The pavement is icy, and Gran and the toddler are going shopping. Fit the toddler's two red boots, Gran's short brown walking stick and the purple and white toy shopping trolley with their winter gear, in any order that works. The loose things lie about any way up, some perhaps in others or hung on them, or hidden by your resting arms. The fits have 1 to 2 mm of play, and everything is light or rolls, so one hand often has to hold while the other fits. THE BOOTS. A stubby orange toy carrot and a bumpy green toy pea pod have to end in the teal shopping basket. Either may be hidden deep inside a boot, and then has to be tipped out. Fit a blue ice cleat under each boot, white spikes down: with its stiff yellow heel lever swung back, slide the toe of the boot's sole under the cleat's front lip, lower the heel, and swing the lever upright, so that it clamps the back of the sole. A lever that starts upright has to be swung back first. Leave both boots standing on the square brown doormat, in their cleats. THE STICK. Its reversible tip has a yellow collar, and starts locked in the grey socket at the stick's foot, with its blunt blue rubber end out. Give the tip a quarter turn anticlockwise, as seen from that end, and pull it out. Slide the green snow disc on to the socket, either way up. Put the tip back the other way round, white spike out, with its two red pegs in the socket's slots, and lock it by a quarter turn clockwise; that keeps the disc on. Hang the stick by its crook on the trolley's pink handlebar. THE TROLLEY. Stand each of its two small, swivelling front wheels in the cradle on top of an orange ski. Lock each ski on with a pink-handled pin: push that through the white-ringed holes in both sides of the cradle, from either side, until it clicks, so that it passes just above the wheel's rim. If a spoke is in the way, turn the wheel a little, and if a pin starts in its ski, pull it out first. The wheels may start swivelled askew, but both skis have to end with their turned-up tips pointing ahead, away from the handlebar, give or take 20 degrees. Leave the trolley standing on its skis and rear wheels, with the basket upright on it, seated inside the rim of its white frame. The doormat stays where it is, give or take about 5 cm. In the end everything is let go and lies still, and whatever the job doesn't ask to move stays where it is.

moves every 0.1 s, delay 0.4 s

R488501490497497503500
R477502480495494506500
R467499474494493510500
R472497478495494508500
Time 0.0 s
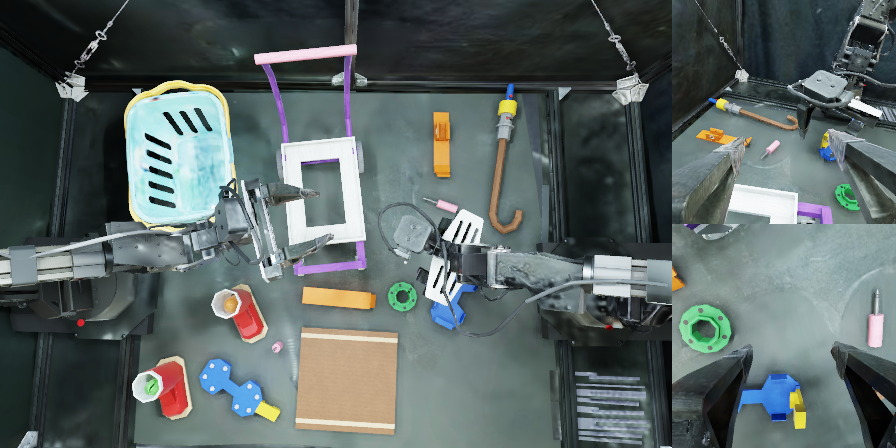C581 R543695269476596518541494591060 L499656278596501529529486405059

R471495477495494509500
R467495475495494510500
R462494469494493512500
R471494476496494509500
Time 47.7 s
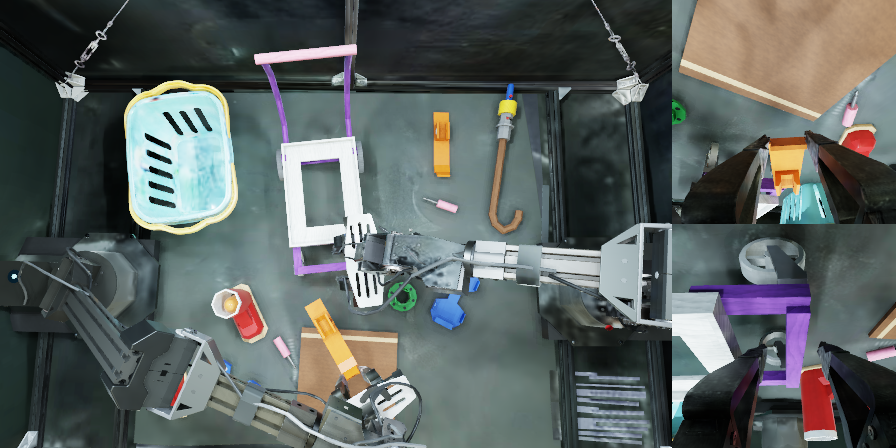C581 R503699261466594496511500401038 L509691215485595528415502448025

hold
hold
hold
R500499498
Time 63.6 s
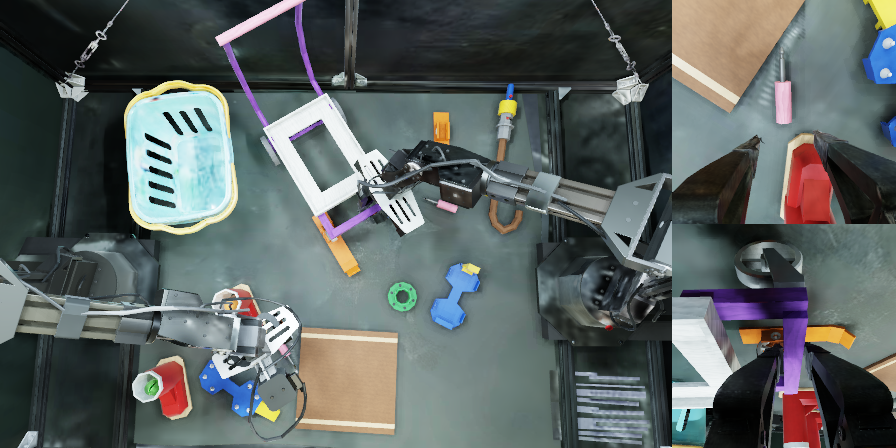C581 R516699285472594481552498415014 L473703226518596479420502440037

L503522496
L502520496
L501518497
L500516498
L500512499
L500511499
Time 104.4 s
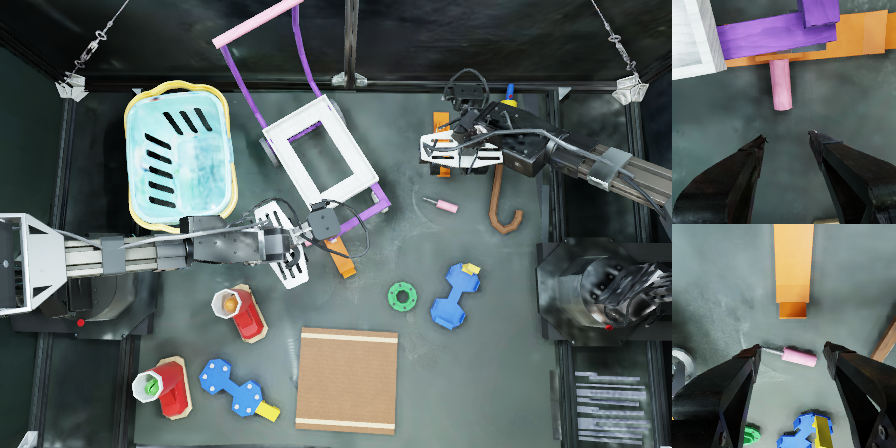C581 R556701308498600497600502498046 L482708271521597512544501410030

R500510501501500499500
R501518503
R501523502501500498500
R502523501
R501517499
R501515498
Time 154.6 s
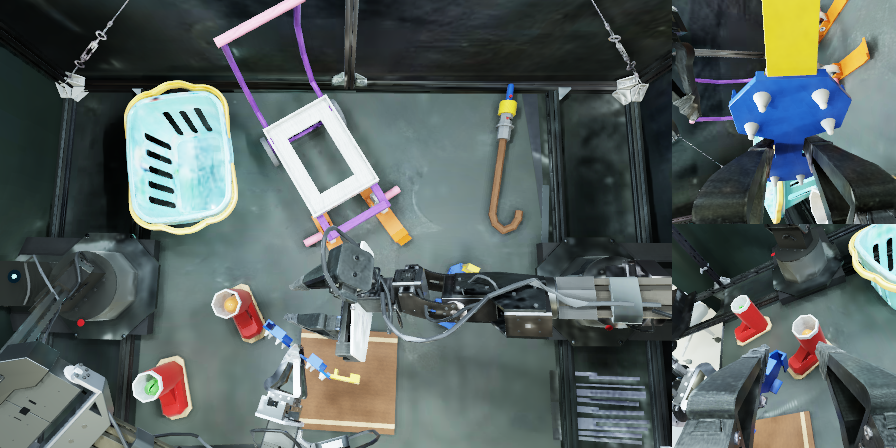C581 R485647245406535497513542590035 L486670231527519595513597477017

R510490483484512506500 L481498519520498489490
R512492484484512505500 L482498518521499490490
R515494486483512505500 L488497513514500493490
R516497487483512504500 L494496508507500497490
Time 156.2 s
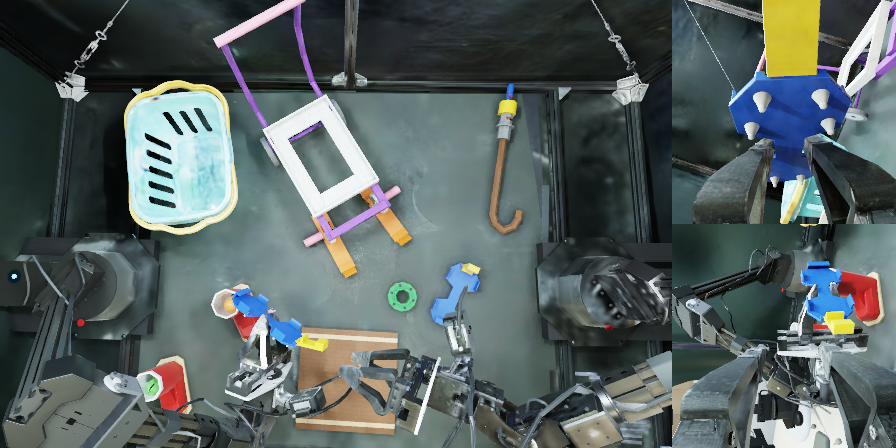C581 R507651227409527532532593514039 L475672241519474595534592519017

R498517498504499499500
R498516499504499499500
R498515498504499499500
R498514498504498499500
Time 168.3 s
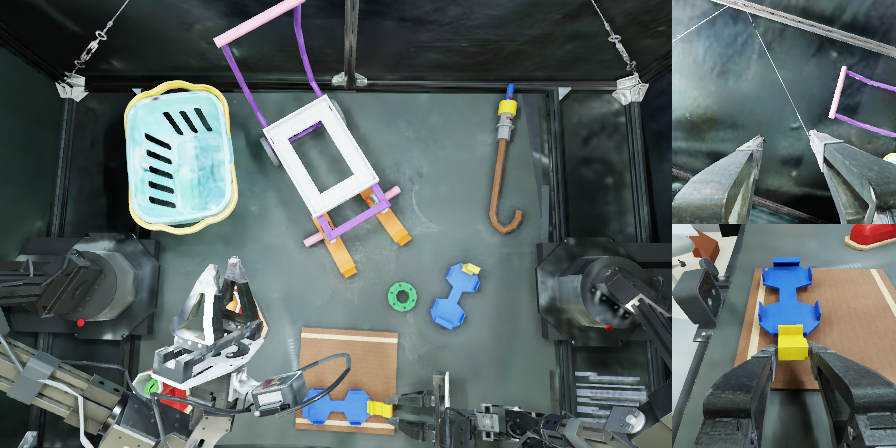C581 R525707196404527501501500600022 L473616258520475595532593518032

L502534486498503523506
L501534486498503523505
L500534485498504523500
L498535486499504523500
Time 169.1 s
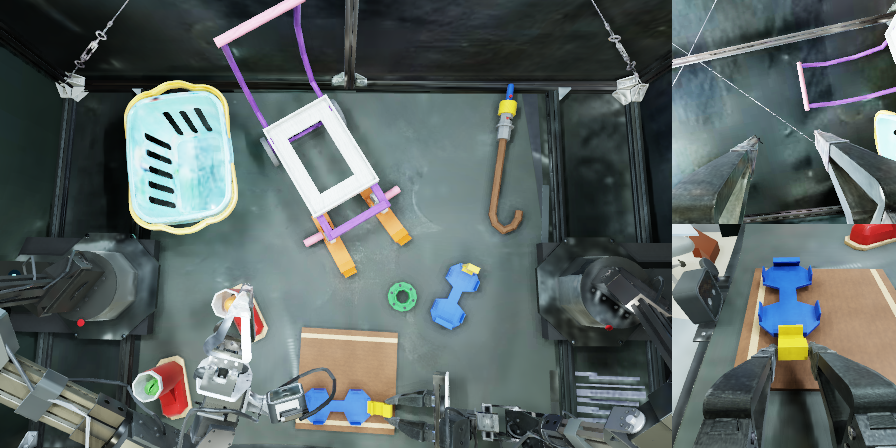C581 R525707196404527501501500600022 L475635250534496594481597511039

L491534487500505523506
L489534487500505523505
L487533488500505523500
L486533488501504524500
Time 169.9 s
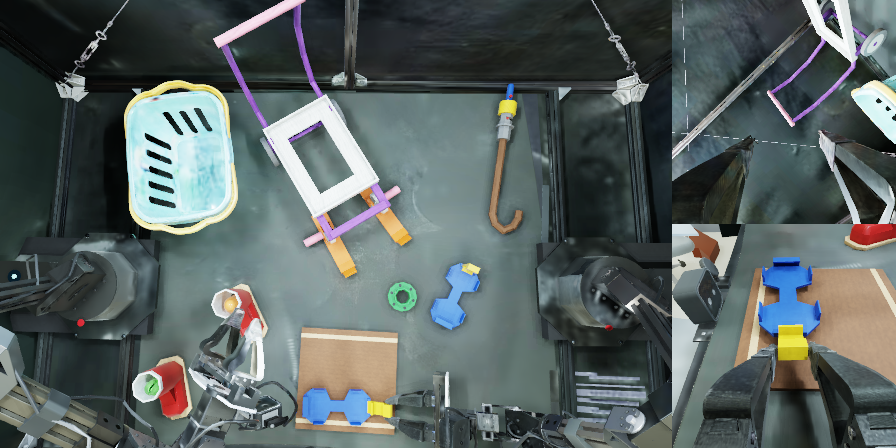C581 R525707196404527501501500600022 L471656240539518590434573514046

L479532491501505523500
L477531492501505523500
L477530492501505523500
L476529493501504522506
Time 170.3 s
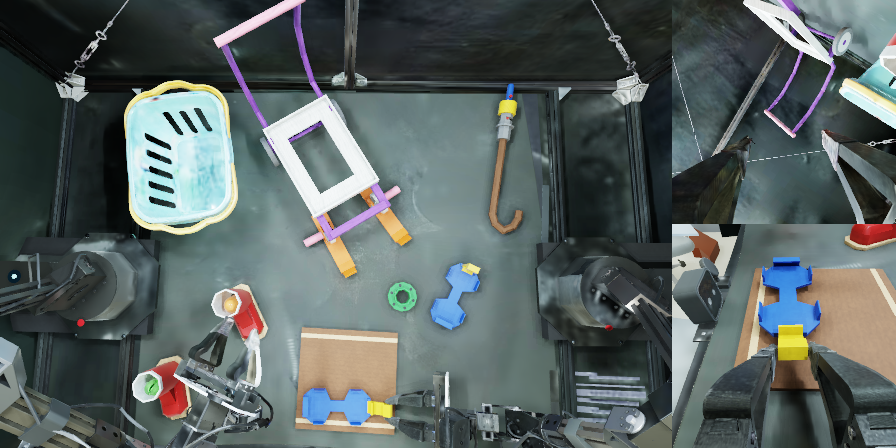C581 R525707196404527501501500600022 L466667236538527588417553519051

L478525495502503519506
L481520497502503516500
L487513499501502510500
L488511500501502509500
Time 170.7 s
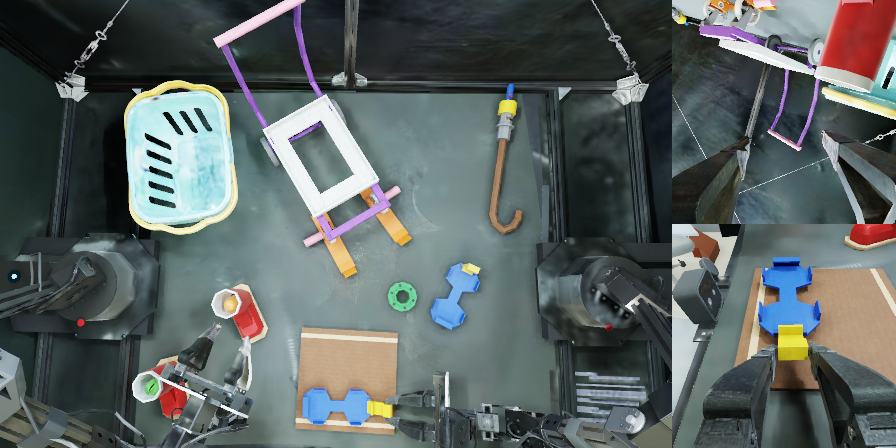C581 R525707196404527501501500600022 L460676233535537586408530524053

L488510501501502509500
L487510500501502509500
L488510500501502508500
L489509501501502508500
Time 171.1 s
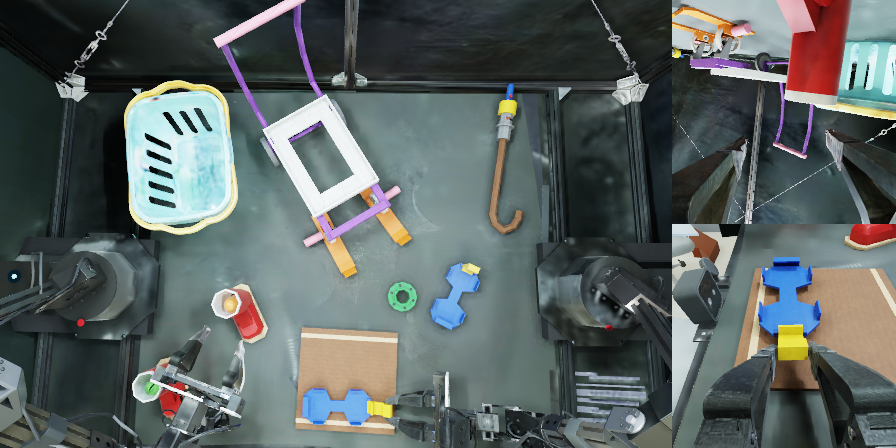C581 R525707196404527501501500600022 L456681231532541585405517527056

L489509502502501507500
L489509501502501507500
L490507501502501506500
L492505502501501505500
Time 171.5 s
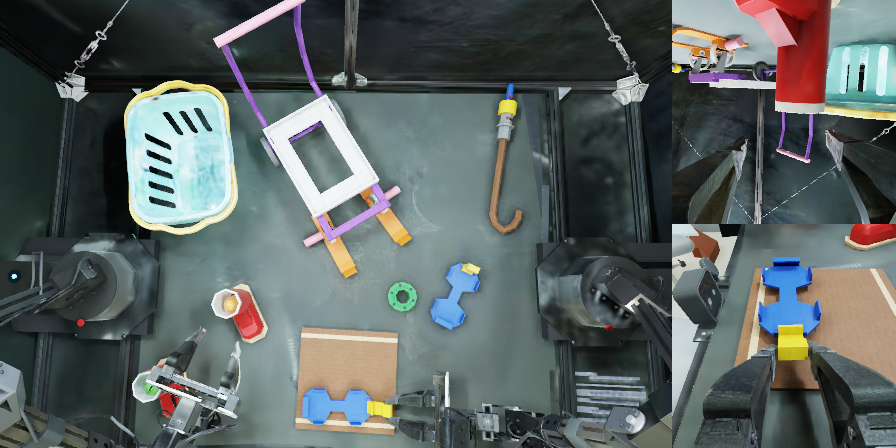C581 R525707196404527501501500600022 L454683231531543585405511529056

L494503503501501503500
L495503503502501503500
L495502503
L495502503
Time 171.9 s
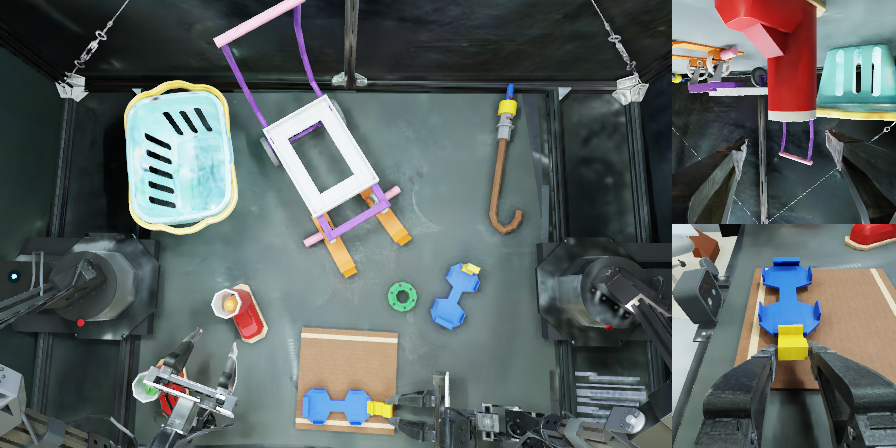C581 R525707196404527501501500600022 L452685230529545585405505530056

L496502502
L497501502
hold
hold
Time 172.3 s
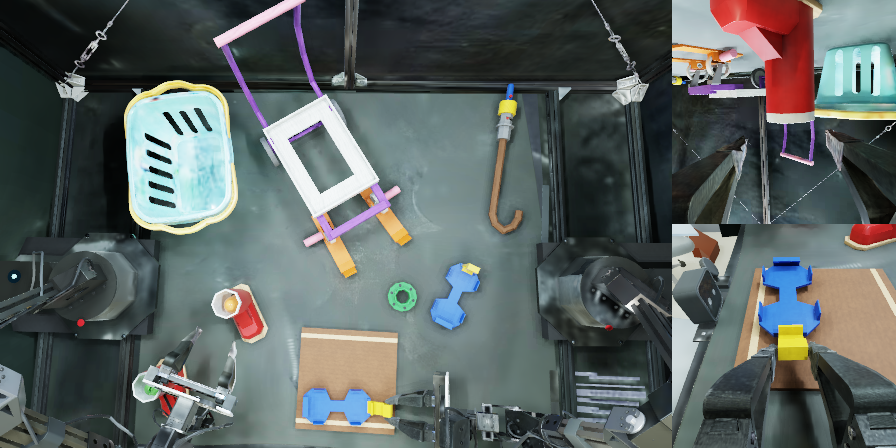C581 R525707196404527501501500600022 L451686230529544585405504530056

hold
hold
L502506506
L503512512
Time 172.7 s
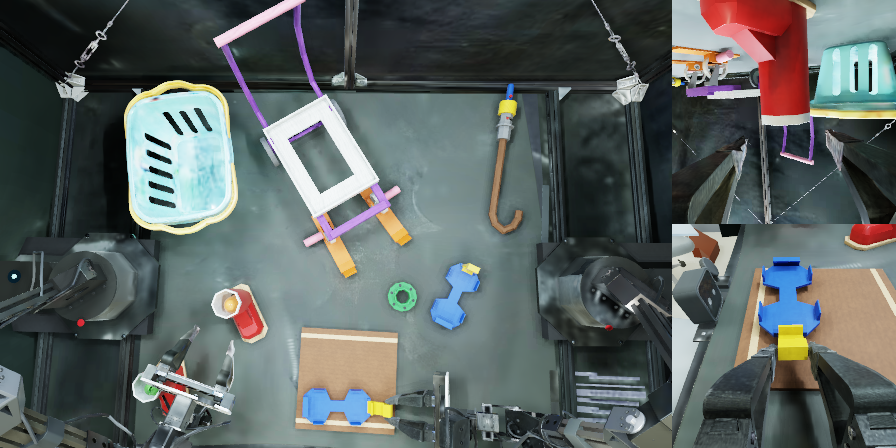C581 R525707196404527501501500600022 L451686231529544585405502531056

L505514516
L505513519
L506511519
L506510519
L505509517
L505508516
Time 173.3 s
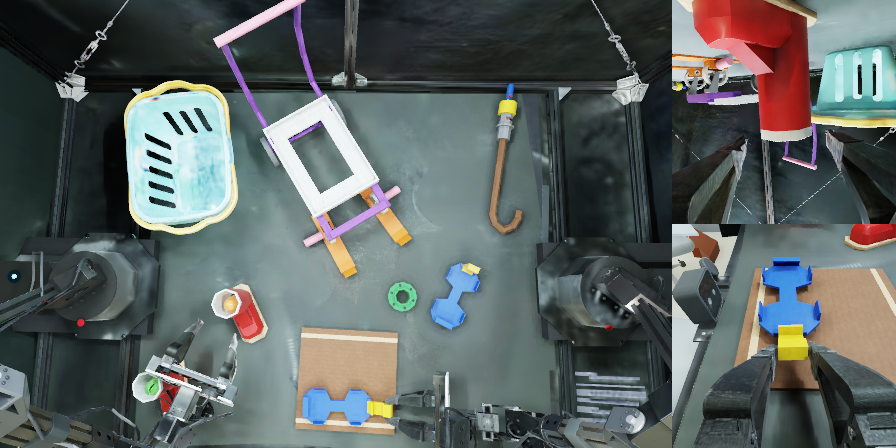C581 R525707196404527501501500600022 L452690235529544585405502532056

L504506513
L503504509
L502504508
L502504509
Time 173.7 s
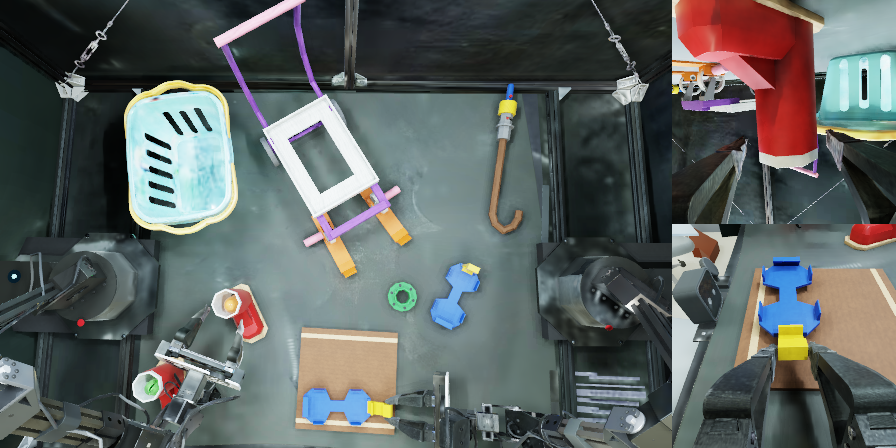C581 R525707196404527501501500600022 L453693240529544585405502532056

L502504510
L502505510
L502504509
L502503506
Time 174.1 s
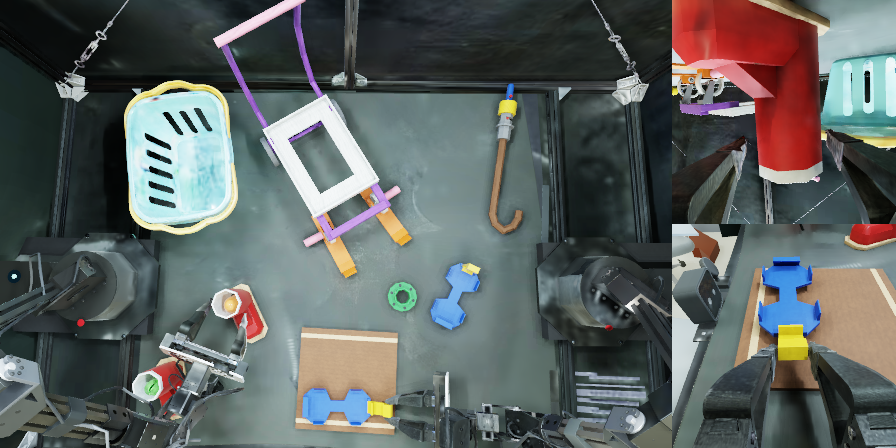C581 R525707196404527501501500600022 L454694242530544585405502532056

L501501504
L500501503
L500501503
L500501503
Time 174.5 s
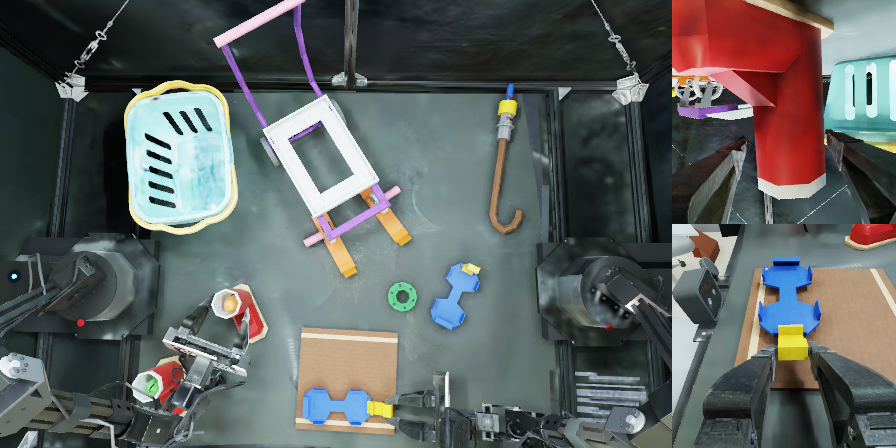C581 R525707196404527501501500600022 L455695244529544585405502532056

L500501503
L500500503
hold
hold
hold
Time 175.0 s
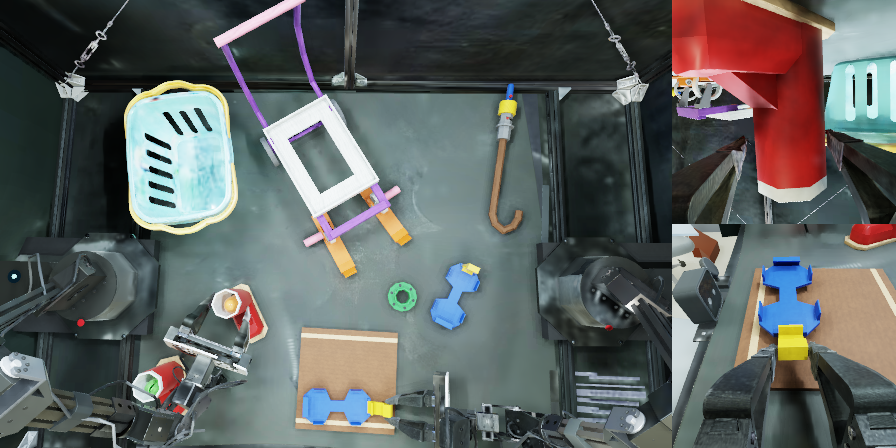C581 R525707196404527501501500600022 L455696245529544585405502532056

hold
L500500500499500500460
L500500500499500500460
L500500500499500500460
L500500500499500500460
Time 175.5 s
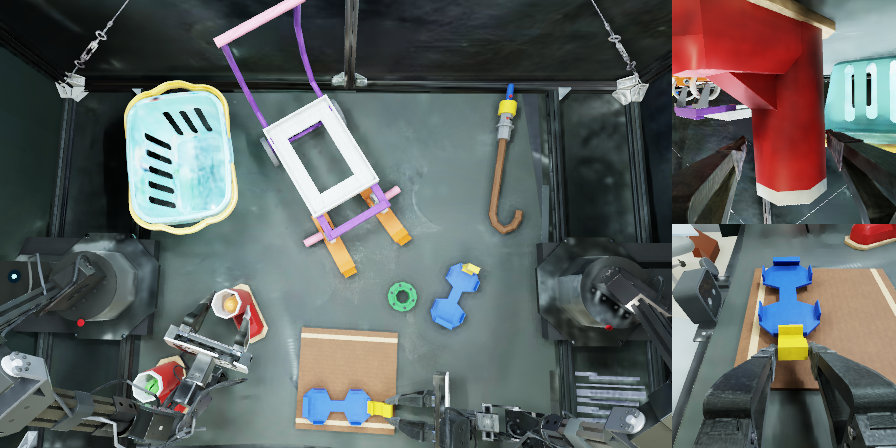C581 R525707196404527501501500600022 L455696245529544585405502531056

L500500499499500500460
hold
hold
hold
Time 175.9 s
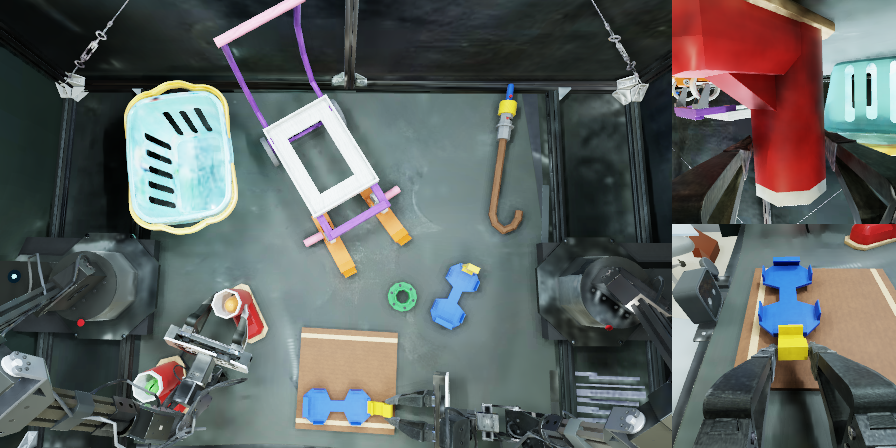C581 R525707196404527501501500600022 L455696245529544585405502531047

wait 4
L500480498498500500490
L500462497495500502490
L499462495489501504490
L499471492484501506490
L499484491481501507490
L499491490480501507490
L499497489479501507490
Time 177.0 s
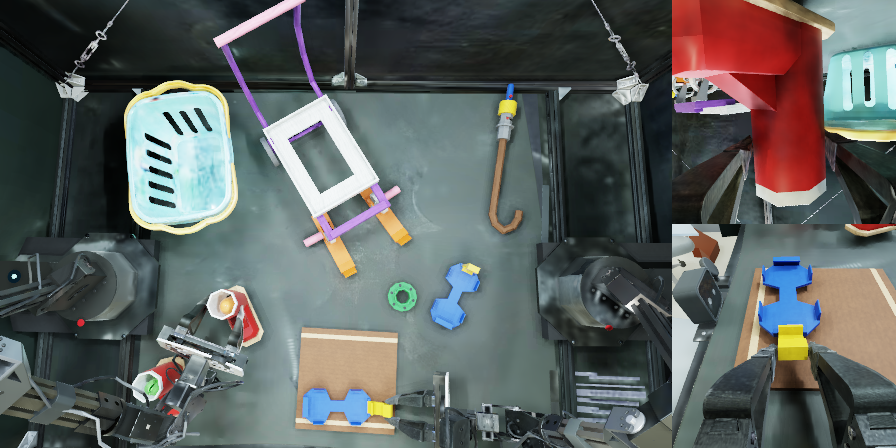C581 R525707196404527501501500600022 L454687245528551581405500532047

L500499488479502508490
L501501487479502508490
L501502486479502507490
L501503486479502507490
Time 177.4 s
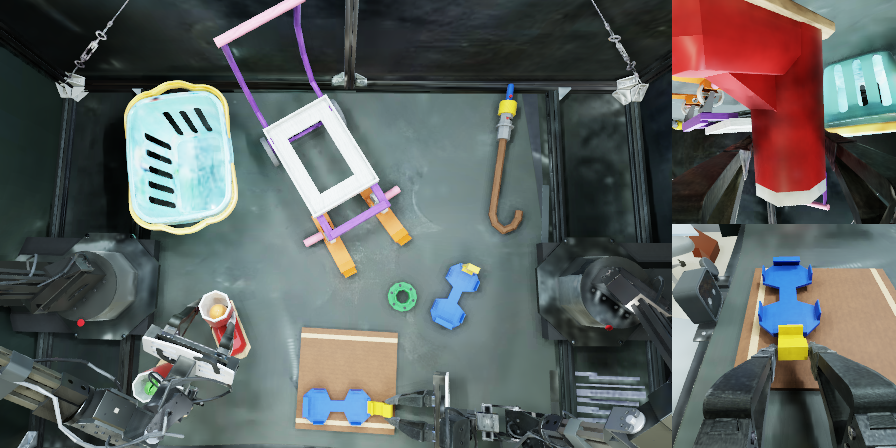C581 R525707196404527501501500600022 L452684242522571566406497534047

L501504486479502507490
L502505485479502507490
L502506486479501507490
L502508485479501507490
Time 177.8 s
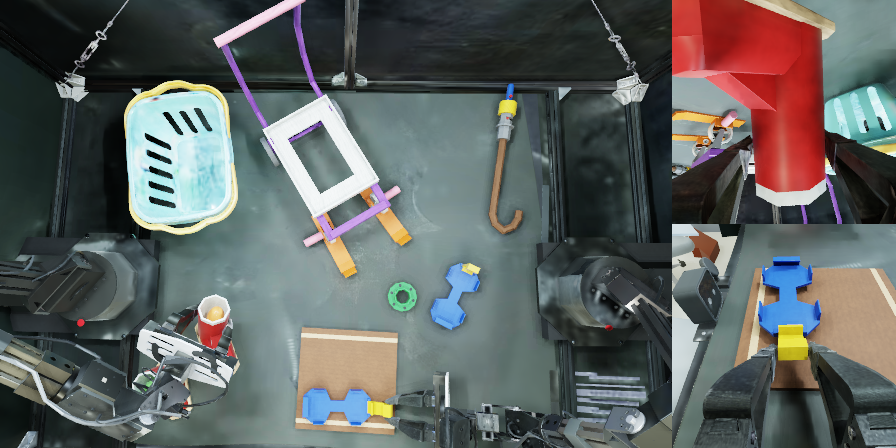C581 R525707196404527501501500600022 L451685239516586548408495538047

L502509486479501507490
L502510485479501508490
L501512486479501508490
L501517486479501508490
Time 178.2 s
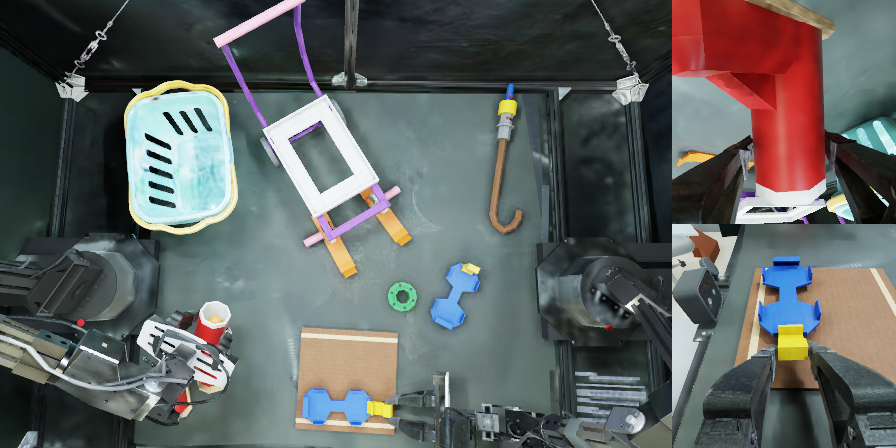C581 R525707196404527501501500600022 L450689235506597522410495543047

L500521486479501508490
L500527487479500508490
L499532488479500509490
L499525492479498510490
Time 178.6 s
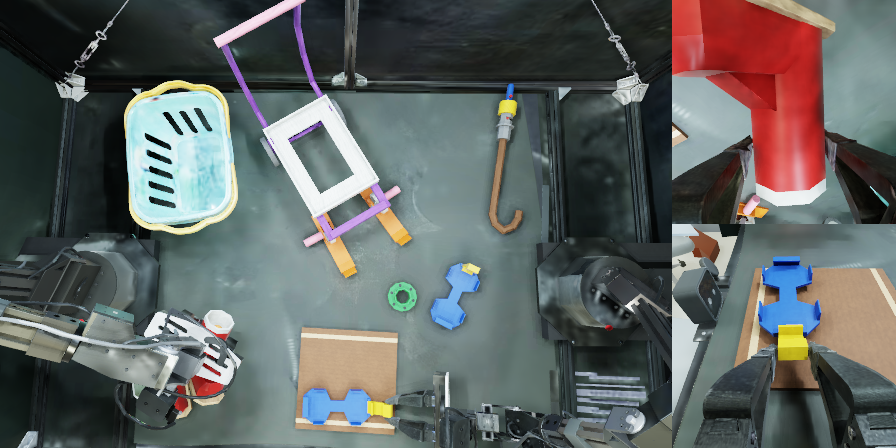C581 R525707196404527501501500600022 L450692230497600497412499548047

L499516495480497511490
L499511498481497512490
L499510497481498513490
L502507497480498512490
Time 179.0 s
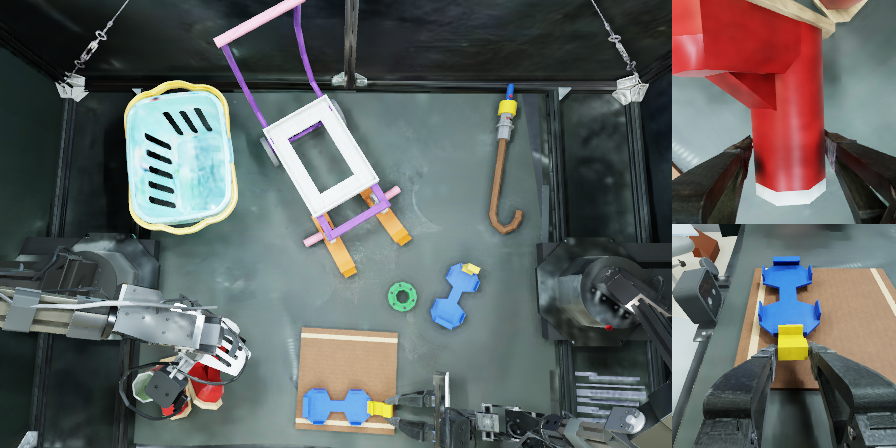C581 R525707196404527501501500600022 L450701226487595472414503551047

L504506497480498512490
L504503498480498512490
L504502498480499512490
L504500499480499512490
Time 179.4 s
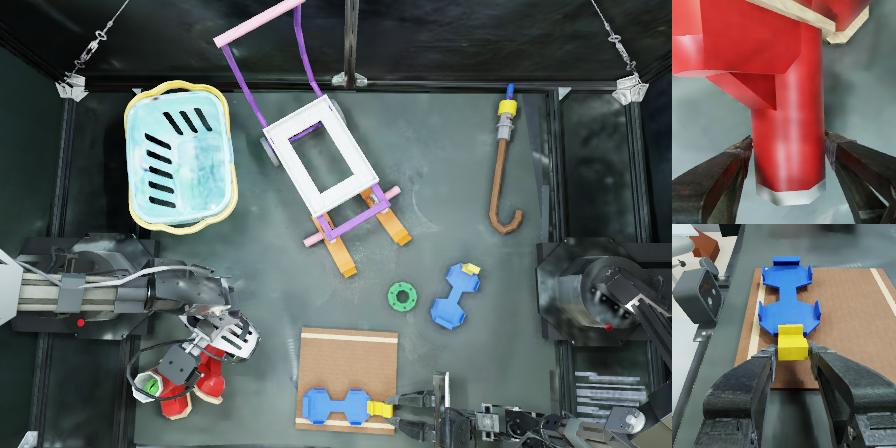C581 R525707196404527501501500600022 L448705226475584452413502549047

L504499499480499511490
L504498501480499511490
L504497501480499512490
L504496501480499512490
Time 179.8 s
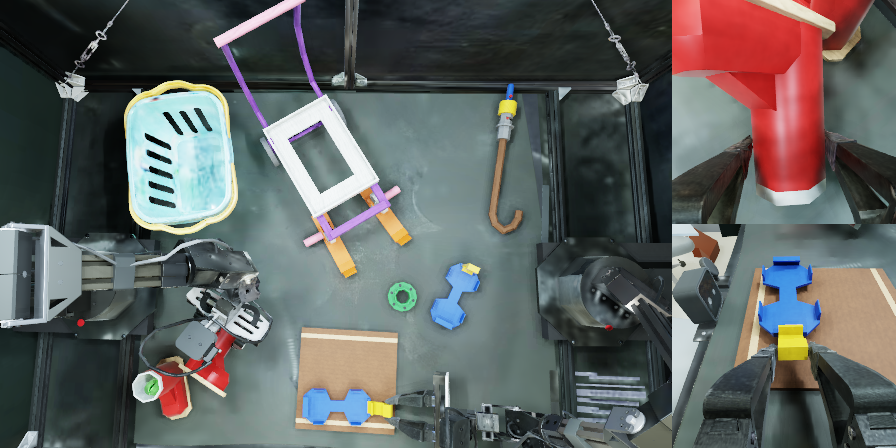C581 R525707196404527501501500600022 L448707226464566434413501549047

L504496501479499511490
L504496501479499511490
L503496502480499511490
L503497501486500507490
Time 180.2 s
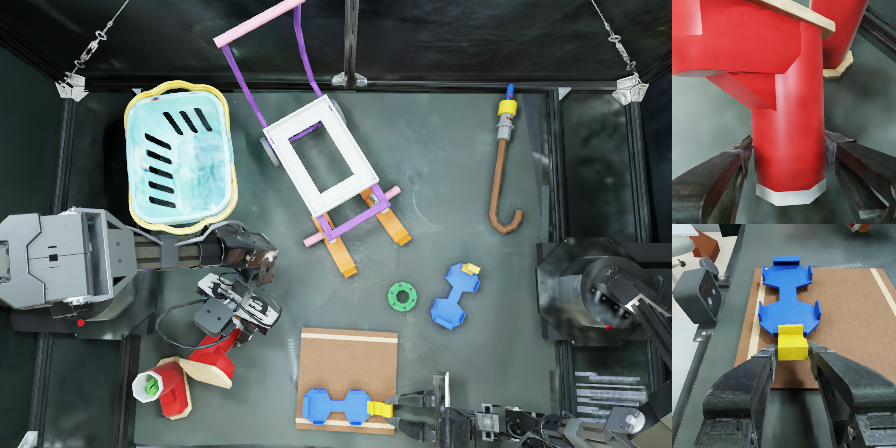C581 R525707196404527501501500600022 L449706226457544421412500548047

L503498500493500504490
L499492493497500501490
L495486487
L492480482
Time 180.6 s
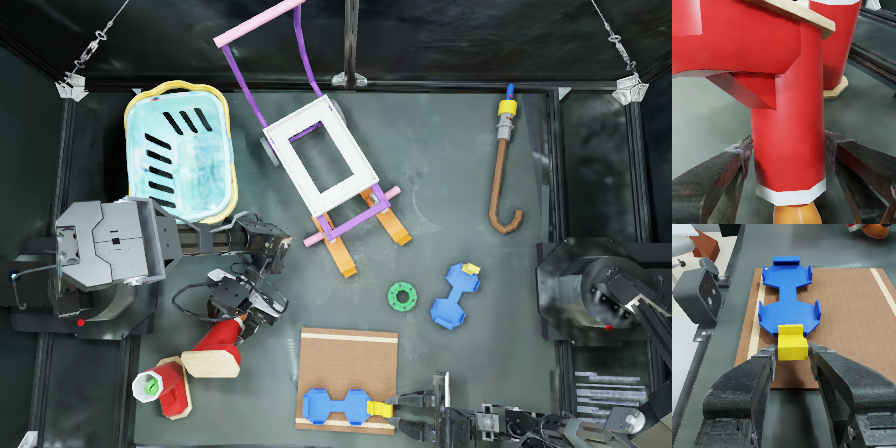C581 R525707196404527501501500600022 L449706227453521414412499548047

L490478480
L489478479
L489479480
L489479480
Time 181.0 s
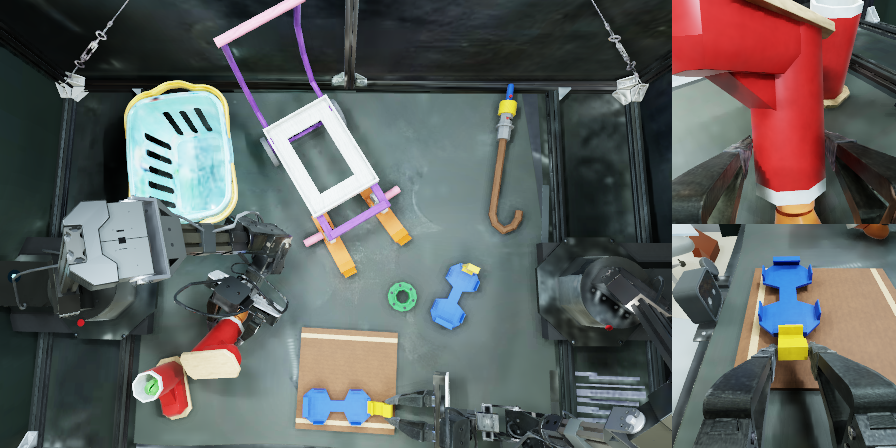C581 R525707196404527501501500600022 L448703224453520414412500548047

L489479480
L493485486
L496492493
L498497497
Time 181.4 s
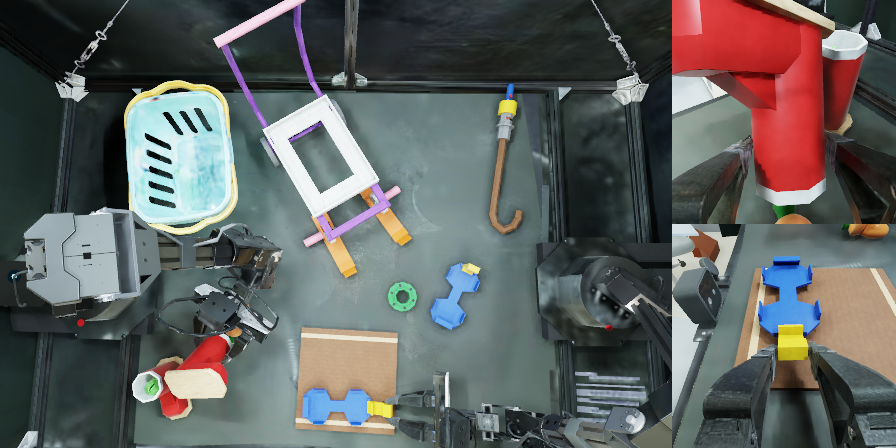C581 R525707196404527501501500600022 L445696218453520414412500548047

L499498498
L499498498
L500497498
L500498498
